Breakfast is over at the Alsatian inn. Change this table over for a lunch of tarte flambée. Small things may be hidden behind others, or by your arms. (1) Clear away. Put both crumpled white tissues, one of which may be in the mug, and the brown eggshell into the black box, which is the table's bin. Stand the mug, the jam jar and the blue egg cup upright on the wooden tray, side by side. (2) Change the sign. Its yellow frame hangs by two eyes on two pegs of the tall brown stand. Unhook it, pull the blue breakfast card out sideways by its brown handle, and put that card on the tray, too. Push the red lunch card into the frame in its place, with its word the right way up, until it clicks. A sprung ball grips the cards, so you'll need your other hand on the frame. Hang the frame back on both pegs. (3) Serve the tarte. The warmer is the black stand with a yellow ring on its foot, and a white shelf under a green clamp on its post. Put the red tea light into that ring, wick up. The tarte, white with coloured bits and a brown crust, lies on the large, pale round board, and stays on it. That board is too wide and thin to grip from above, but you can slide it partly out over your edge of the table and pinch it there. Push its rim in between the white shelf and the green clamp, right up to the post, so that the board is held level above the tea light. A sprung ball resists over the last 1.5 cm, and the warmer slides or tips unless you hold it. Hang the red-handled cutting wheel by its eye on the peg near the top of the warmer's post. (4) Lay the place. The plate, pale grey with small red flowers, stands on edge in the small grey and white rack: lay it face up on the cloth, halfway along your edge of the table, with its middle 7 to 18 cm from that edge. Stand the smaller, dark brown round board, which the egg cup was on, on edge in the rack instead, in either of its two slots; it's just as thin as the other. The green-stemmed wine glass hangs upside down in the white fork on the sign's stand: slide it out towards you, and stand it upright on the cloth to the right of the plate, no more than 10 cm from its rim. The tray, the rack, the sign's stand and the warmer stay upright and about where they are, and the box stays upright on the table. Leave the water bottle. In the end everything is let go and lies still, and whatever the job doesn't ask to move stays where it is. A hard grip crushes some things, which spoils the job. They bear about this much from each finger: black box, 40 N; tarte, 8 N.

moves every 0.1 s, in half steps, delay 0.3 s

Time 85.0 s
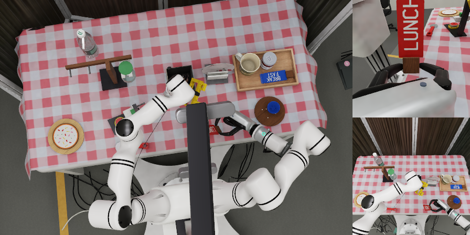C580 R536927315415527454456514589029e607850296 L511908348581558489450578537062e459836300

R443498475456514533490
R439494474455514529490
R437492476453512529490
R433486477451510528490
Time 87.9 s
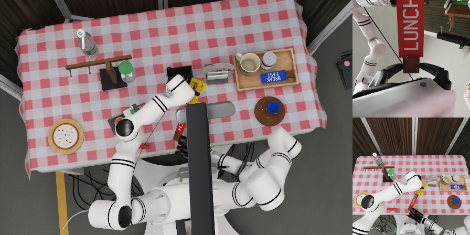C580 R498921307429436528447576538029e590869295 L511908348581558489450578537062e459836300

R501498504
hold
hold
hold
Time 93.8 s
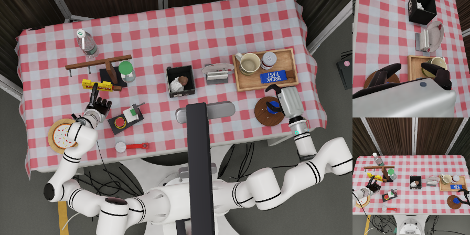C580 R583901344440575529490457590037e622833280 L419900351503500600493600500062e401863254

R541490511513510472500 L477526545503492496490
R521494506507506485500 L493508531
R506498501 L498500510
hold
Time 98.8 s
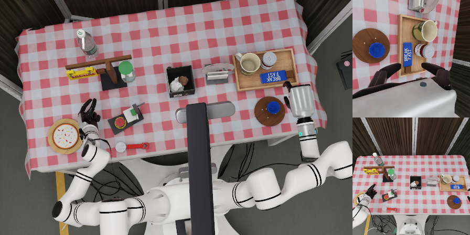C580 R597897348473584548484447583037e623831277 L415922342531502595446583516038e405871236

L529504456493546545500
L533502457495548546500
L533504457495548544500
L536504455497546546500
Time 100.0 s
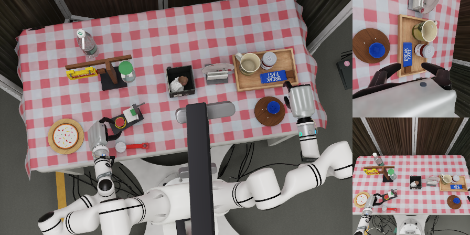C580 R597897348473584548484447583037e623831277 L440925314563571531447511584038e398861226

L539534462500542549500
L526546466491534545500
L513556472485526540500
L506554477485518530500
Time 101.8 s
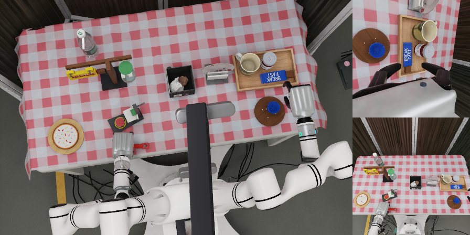C580 R597897348473584548484447583037e623831277 L450943300517599501493501600038e402868233

L502524500
L502518500
L504508501
L504502501
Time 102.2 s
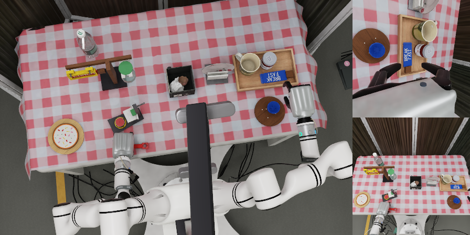C580 R597897348473584548484447583037e623831277 L450949301517599501493501600038e404870234

hold
hold
hold
hold
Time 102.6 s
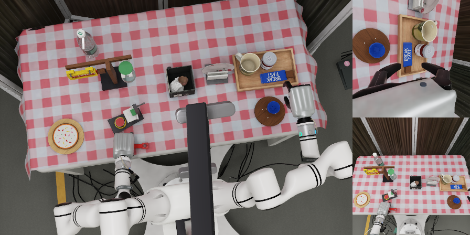C580 R597897348473584548484447583037e623831277 L450951301517599501493501600038e405871234

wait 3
L500500498502500500465
L502500498502500500465
L500500500500498500489
L500500500500498500489
L500500500500500500489
hold
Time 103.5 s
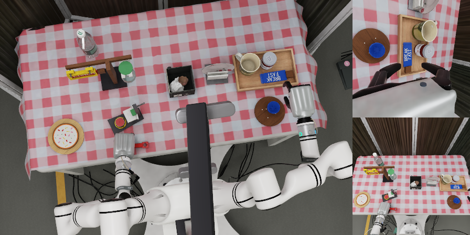C580 R597897348473584548484447583037e623831277 L451951301517599501493500600016e405871234

hold
L506482499502510498490
L514466500502518498490
L528478504504536501490
L539498506504550501490
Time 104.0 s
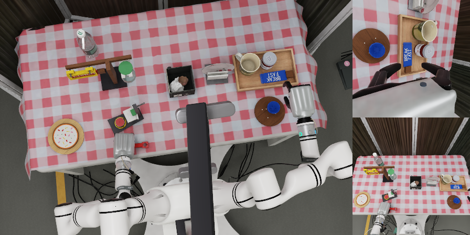C580 R597897348473584548484447583037e623831277 L451950301518598501494500600016e405870234

L549494520502556502490
L557478536501556504490
L568476545504556503490
L574486542502556502490
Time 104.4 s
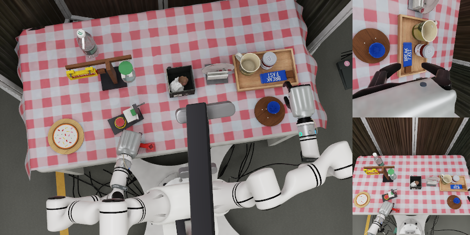C580 R597897348473584548484447583037e623831277 L458947302519598498521498598016e399864242

L579504537501558504490
L584514534503558505490
L588510534501552504490
L589500539501548504490
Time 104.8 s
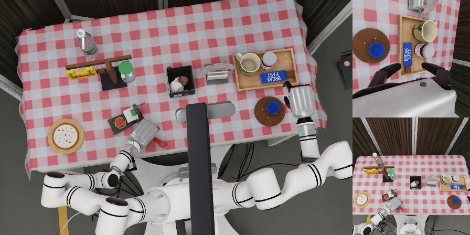C580 R597897348473584548484447583038e623831277 L473944310517598492557497582016e399856261

L579498539501540504490
L568502533503534505490
L540520517501522504490
L517534509504512503490
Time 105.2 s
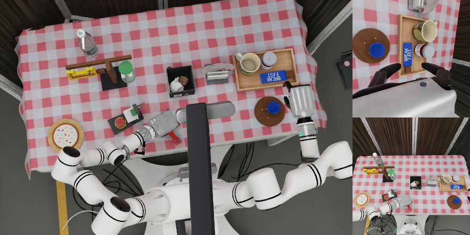C580 R597897348473584548484447583038e623831277 L493945318512598485583498556016e412853280

L504530501
L504514499
L504504499
hold
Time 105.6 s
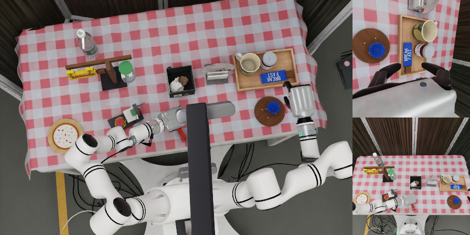C580 R597897348473584548484447583038e623831277 L497950321508598484588500547016e421852288

hold
hold
L500500500500500500524
L502500500500500500524
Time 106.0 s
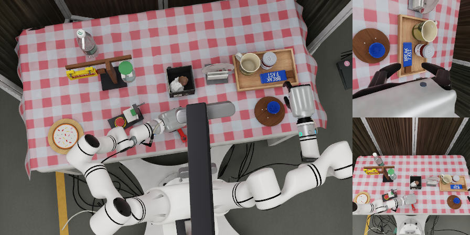C580 R597897348473584548484447583038e623831277 L498950321509598485588500547016e422853288

L502500500500500500513
L500500500500500500505
hold
hold
L500472502
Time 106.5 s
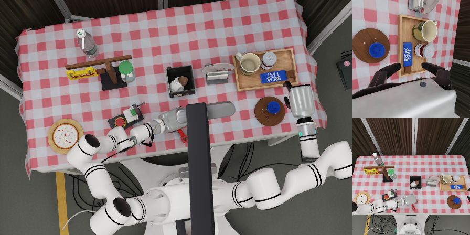C580 R597897348473584548484447583038e623831277 L498950320509598485588500547028e422852288

L500446502
L499430504
L496430501
L498458502
L497488504
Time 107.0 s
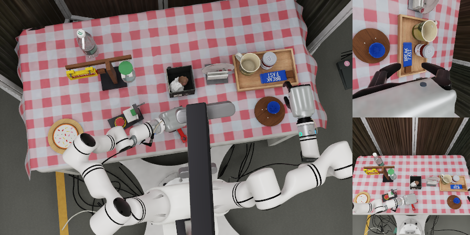C580 R597897348473584548484447583038e623831277 L498942320509598485588499547028e419848289

hold
hold
hold
L485464495499498496540
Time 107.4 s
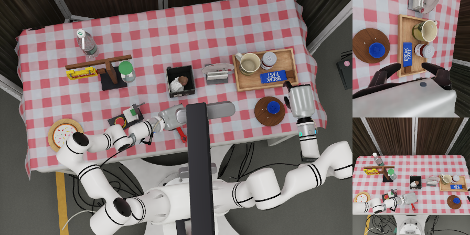C580 R597897348473584548484447583038e623831277 L498937321509598485588499547028e416843289

L473426492495496491540
L460396496496492487540
L452384494498492486536
L427396498498486488521
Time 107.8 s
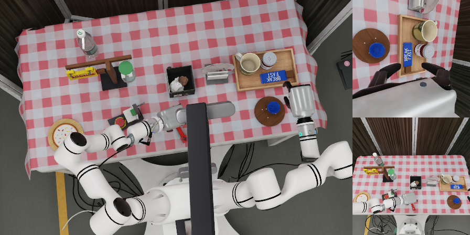C580 R597897348473584548484447583038e623831277 L496929319513598482587497548063e412837287

L405412501495484491508
L384436501494480497500
L376448504496478501500
L372464503493476503500
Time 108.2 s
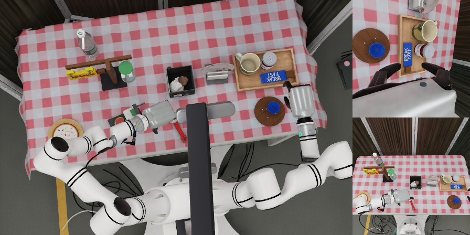C580 R597897348473584548484447583038e623831277 L483908318524595479582491557096e404819280

L369470505495478505500
L366482503492476509500
L364488500492474513500
L367500495491472517500
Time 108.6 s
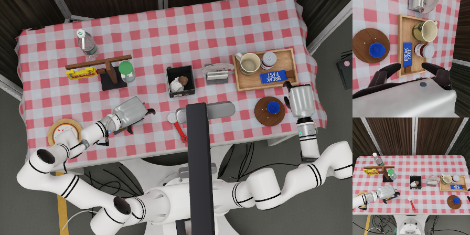C580 R597897348473584548484447583038e623831277 L458900319528594478571495570096e400805269

L367508493491470521500
L370522487488468526500
L371532485485466530500
L377544482485464532500
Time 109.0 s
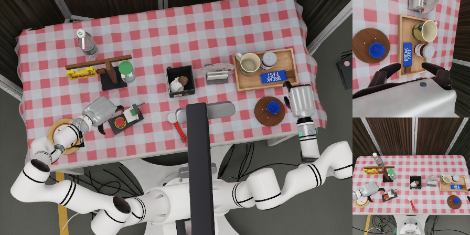C580 R597897348473584548484447583038e623831277 L431899318522595477556508583096e399798263

L381552483487464532500
L391566486490462527500
L398574492494462523500
L415590498502458512500
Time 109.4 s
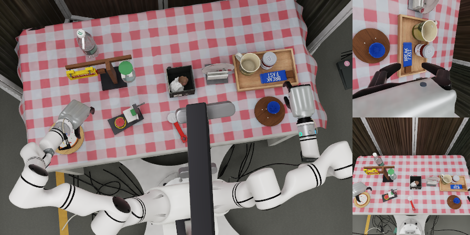C580 R597897348473584548484447583038e623831277 L404907315505596471530526592096e398797259

L430602509510456504500
L449602512511462498500
L459596516512468498500
L476584508508482499500
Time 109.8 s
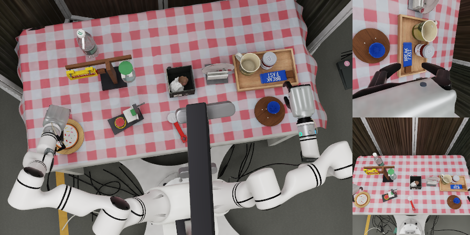C580 R597897348473584548484447583038e623831277 L384925316499596473500527596096e393810259

L494574499502492498500
L500540500
L502514498
hold
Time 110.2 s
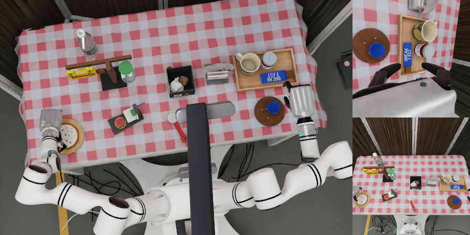C580 R597897348473584548484447583038e623831277 L378942318503598479486521597096e391826261

hold
hold
hold
L503510505
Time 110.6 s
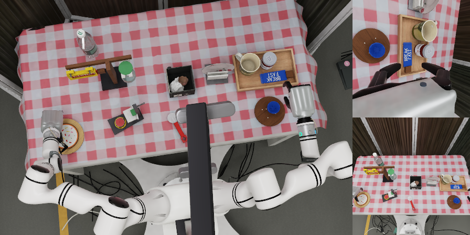C580 R597897348473584548484447583038e623831277 L378943318503598479486521597096e391830262

L503520507
L504520503
L502518500
L503514496
L503510492
L502506488
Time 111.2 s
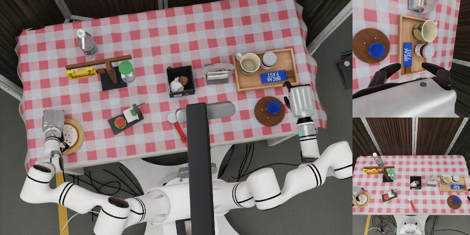C580 R597897348473584548484447583038e623831277 L378946319503598479486521597096e392833262

L503502484
L504502478
L502500476
L500500476
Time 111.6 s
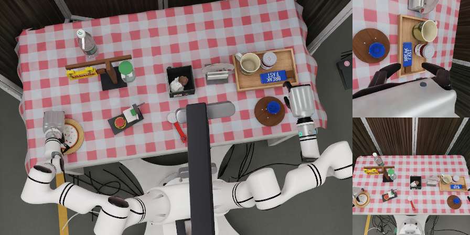C580 R597897348473584548484447583038e623831277 L379948317504598479486521597096e392835261

L500500476
L500500474
L500500474
L502500476
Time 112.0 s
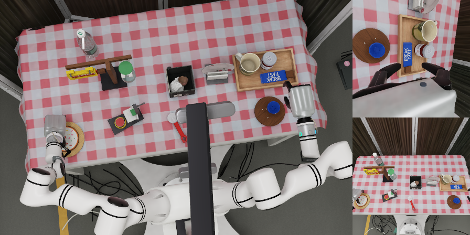C580 R597897348473584548484447583038e623831277 L380948313504598480486521597097e391834259

L502500476
L502500474
L500500474
L500500474
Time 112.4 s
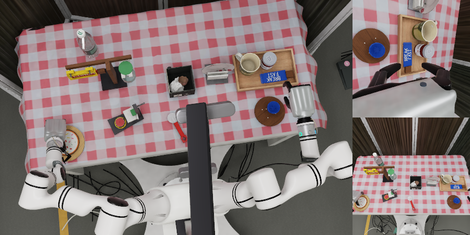C580 R597897348473584548484447583038e623831277 L381948309504598480486521597097e390834257

L502500476
L502500476
L502500476
L500500474
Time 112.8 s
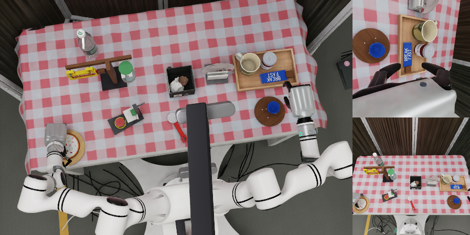C580 R597897348473584548484447583038e623831277 L381948305504598480486521597097e389833254

L500502474
L502502474
L502500474
L502500474
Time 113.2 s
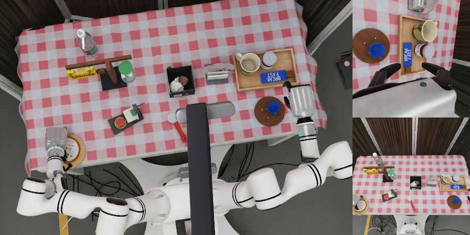C580 R597897348473584548484447583038e623831277 L382948301504598480486521597097e389833252

L500500476
L502500478
L502500478
L500500486
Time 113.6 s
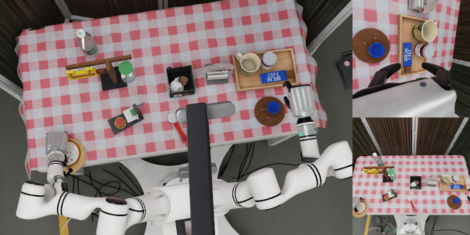C580 R597897348473584548484447583038e623831277 L382948296504598480486521597097e388833250

L499500494
hold
hold
hold
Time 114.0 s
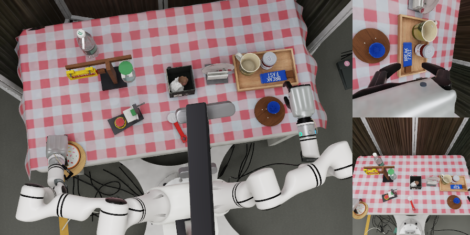C580 R597897348473584548484447583038e623831277 L383948294504598479486521597097e388833249

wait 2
L497496504
L496492510
L498480510
L501470508
L496444497500496500500
L494422485498490498500
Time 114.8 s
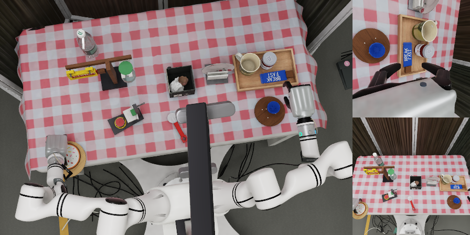C580 R597897348473584548484447583038e623831277 L382947294503598479486521597097e388831249

L490414448495474491500
L487418415490460486500
L487438405487448482500
L491452416489440478500
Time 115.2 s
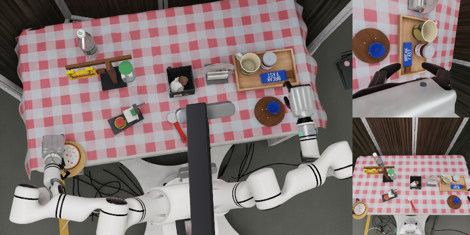C580 R597897348473584548484447583038e623831277 L382935291507597478481523595097e388819247

L498474437492438474500
L501492454494438475500
L509504469496440475500
L511510480498440473500
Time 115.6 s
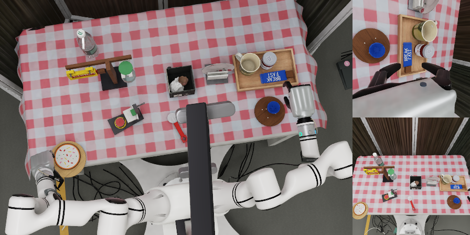C580 R597897348473584548484447583038e623831277 L381923274531593479451535580097e391803241

L511510484501440470500
L508508485501442470500
L505506481503442470500
L507504481505442468500
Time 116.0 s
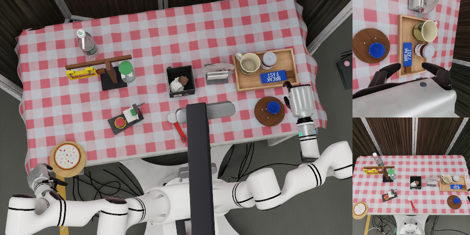C580 R597897348473584548484447583038e623831277 L383924268555583496429549551097e392800240

L506502477507444467500
L506498479510446465500
L506498477510446465500
L508498477512446463500
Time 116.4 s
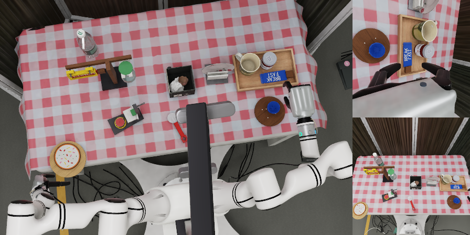C580 R597897348473584548484447583038e623831277 L385925264569566531428567517097e393801233

L509498479514444464500
L507498479514442464500
L509504483514442464500
L508510485516442464500
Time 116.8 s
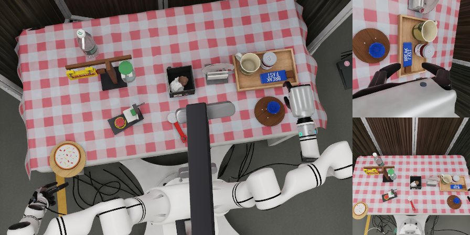C580 R597897348473584548484447583038e623831277 L386924259564544563445583498097e394804218

L508522489518442464500
L506530491518442466500
L506556501519442471500
L503578509519440473500
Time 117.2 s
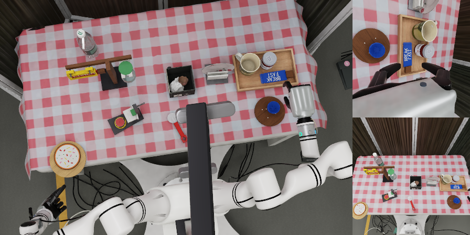C580 R597897348473584548484447583038e623831277 L388926256541522589471595490097e397814206

L504594515518444477500
L501598518515452480500
L499574530512464486500
L497548542508478491500e517566507
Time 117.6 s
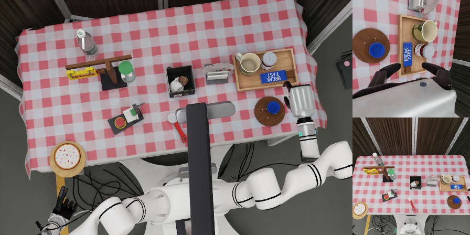C580 R597897348473584548484447583038e623831277 L388940257504505600493600495097e401831198

L495522532505488497500
L500506512
hold
hold
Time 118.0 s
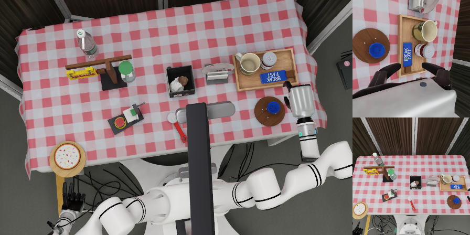C580 R597897348473584548484447583038e623831277 L388951263486500599501600500097e405846197

hold
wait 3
L500502512500500500460
L500502522500500500460
L501502531500502500472
